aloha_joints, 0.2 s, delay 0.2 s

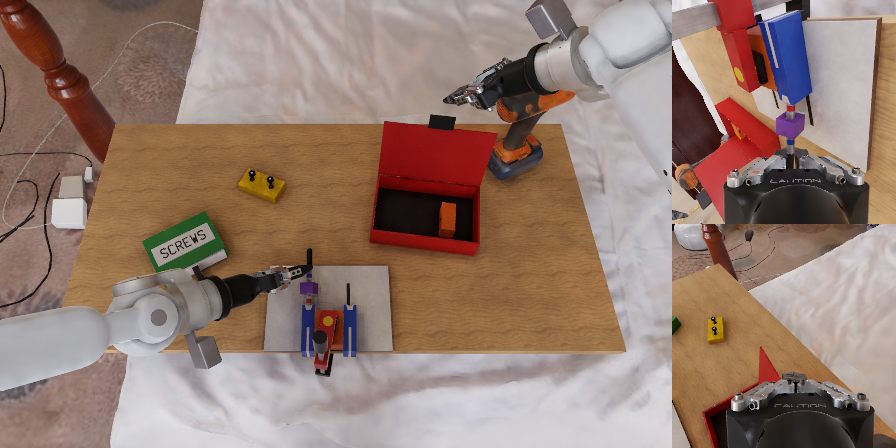R joints 56 65 -113 47 101 -21 -52, 749 -153 372, 38 56 -74, 82 -58 -2, 0. L joints -43 -33 108 -110 39 4 -6, 514 71 188, 54 -69 -49, 16 65 -74, 10. Camera 147 -7 987, 50 3 -87, 6 -100 -1
[-0.750, -0.568, 1.886, -1.925, 0.681, 0.074, -0.113, 0.10, 0.979, 1.134, -1.972, 0.827, 1.754, -0.369, -0.913, 0.00]

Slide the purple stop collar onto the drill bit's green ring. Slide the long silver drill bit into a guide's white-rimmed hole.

[-0.748, -0.563, 1.891, -1.934, 0.686, 0.079, -0.112, 0.07, 0.830, 1.177, -1.953, 0.641, 1.759, -0.278, -0.965, 0.00]
